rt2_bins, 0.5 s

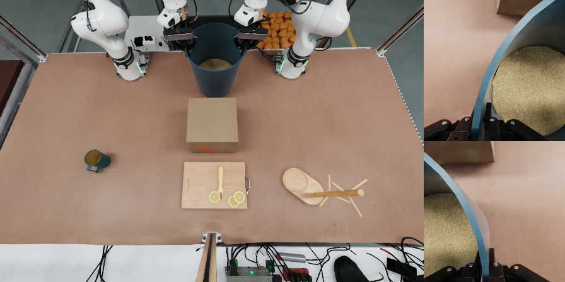R 113 -110 259, 11 7 -99, 1 -100 -7, 11. L 111 172 259, 10 -8 -99, 1 -100 8, 11. Camera 827 30 938, -34 -2 -94, 0 100 -2

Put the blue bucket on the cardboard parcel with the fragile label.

0 128 127 130 127 129 128 254 128 128 131 128 128 128 254
